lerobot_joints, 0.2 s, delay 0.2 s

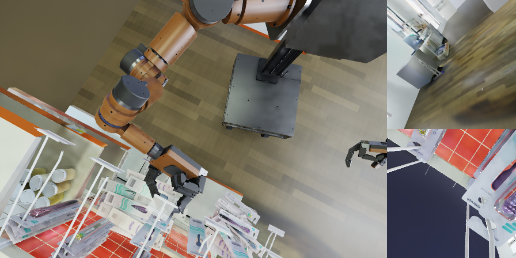R joints 148 -40 -75 -73 -91 -99 25, 802 -480 1032, 97 -18 19, -15 -98 -15, 13, tips -97 -81 141, -95 -108 136, -56 -106 134, -37 -90 44, -19 -109 35. L joints -64 -79 -145 114 -88 -113 -24, 468 447 663, 81 28 -52, 25 -96 -13, 85, tips -94 67 155, -128 156 153, -104 176 151, -37 91 42, -19 109 35. Torso joints 517. Base. Head -29 29. Camera 645 -430 1605, -18 -4 -98, -22 98 0
{"right_j1.pos": 148.1, "right_j2.pos": -39.9, "right_j3.pos": -75.1, "right_j4.pos": -73.1, "right_j5.pos": -91.3, "right_j6.pos": -98.6, "right_j7.pos": 25.1, "right_grip.pos": 8, "right_thumb_x.pos": -96.7, "right_thumb_y.pos": -81.3, "right_thumb_z.pos": 141.3, "right_index_x.pos": -94.9, "right_index_y.pos": -108.4, "right_index_z.pos": 135.9, "right_middle_x.pos": -56.4, "right_middle_y.pos": -106.4, "right_middle_z.pos": 133.6, "right_ring_x.pos": -36.7, "right_ring_y.pos": -90.2, "right_ring_z.pos": 44.2, "right_little_x.pos": -18.7, "right_little_y.pos": -108.9, "right_little_z.pos": 35.1, "left_j1.pos": -63.6, "left_j2.pos": -79.3, "left_j3.pos": -144.8, "left_j4.pos": 114.4, "left_j5.pos": -87.8, "left_j6.pos": -113.3, "left_j7.pos": -23.9, "left_grip.pos": 56, "left_thumb_x.pos": -94.5, "left_thumb_y.pos": 67.2, "left_thumb_z.pos": 154.7, "left_index_x.pos": -128.2, "left_index_y.pos": 155.7, "left_index_z.pos": 153.1, "left_middle_x.pos": -104.1, "left_middle_y.pos": 175.8, "left_middle_z.pos": 151.2, "left_ring_x.pos": -37.0, "left_ring_y.pos": 90.5, "left_ring_z.pos": 42.0, "left_little_x.pos": -18.5, "left_little_y.pos": 109.1, "left_little_z.pos": 34.7, "t1.pos": 517.4, "forward.pos": 0.0, "left.pos": 0.0, "turn_left.pos": 0.0, "pan.pos": -28.7, "tilt.pos": 28.6}

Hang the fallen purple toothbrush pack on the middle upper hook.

{"right_j1.pos": 148.1, "right_j2.pos": -39.9, "right_j3.pos": -75.1, "right_j4.pos": -73.1, "right_j5.pos": -91.4, "right_j6.pos": -98.4, "right_j7.pos": 24.7, "right_grip.pos": 25, "right_thumb_x.pos": -96.5, "right_thumb_y.pos": -77.5, "right_thumb_z.pos": 145.5, "right_index_x.pos": -97.8, "right_index_y.pos": -117.2, "right_index_z.pos": 150.3, "right_middle_x.pos": -72.3, "right_middle_y.pos": -132.4, "right_middle_z.pos": 147.6, "right_ring_x.pos": -37.2, "right_ring_y.pos": -90.5, "right_ring_z.pos": 43.4, "right_little_x.pos": -19.1, "right_little_y.pos": -109.1, "right_little_z.pos": 34.4, "left_j1.pos": -63.6, "left_j2.pos": -79.3, "left_j3.pos": -144.8, "left_j4.pos": 114.4, "left_j5.pos": -87.8, "left_j6.pos": -113.3, "left_j7.pos": -23.9, "left_grip.pos": 56, "left_thumb_x.pos": -94.4, "left_thumb_y.pos": 67.3, "left_thumb_z.pos": 154.6, "left_index_x.pos": -128.2, "left_index_y.pos": 155.6, "left_index_z.pos": 152.9, "left_middle_x.pos": -104.2, "left_middle_y.pos": 176.0, "left_middle_z.pos": 151.1, "left_ring_x.pos": -37.0, "left_ring_y.pos": 90.5, "left_ring_z.pos": 42.0, "left_little_x.pos": -18.4, "left_little_y.pos": 109.2, "left_little_z.pos": 35.4, "t1.pos": 517.4, "forward.pos": 0.2, "left.pos": 0.0, "turn_left.pos": 0.0, "pan.pos": -28.5, "tilt.pos": 28.6}
